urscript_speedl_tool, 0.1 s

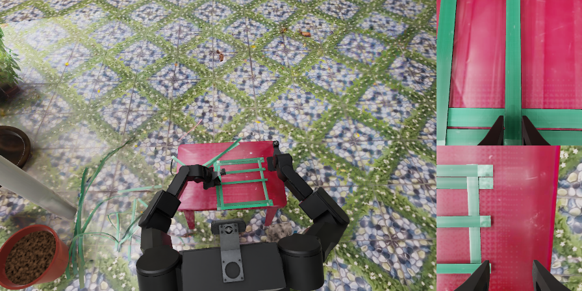R 259 1146 603, -3 94 35, 100 0 9, 33. L -22 1222 544, 58 82 6, 9 1 -100, 13. Camera 1245, -2 85 53, 100 2 0

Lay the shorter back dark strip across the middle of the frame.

speedl(in_tool([0.000, 0.000, 0.000, 0.00, 0.00, 0.00]), a=5) # right
rq_move(168) # right
speedl(in_tool([-0.001, 0.000, -0.006, 0.00, 0.00, 0.00]), a=5) # left
rq_move(255) # left
